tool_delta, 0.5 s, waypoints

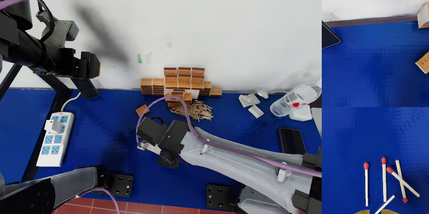R 1 578 102, -6 100 6, 33 -4 94, 3. L -246 325 286, 7 88 46, 99 0 -13, 93. Camera 628, -5 89 45, 100 5 0

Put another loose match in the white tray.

R497495512503497501499 L500500500500500500501
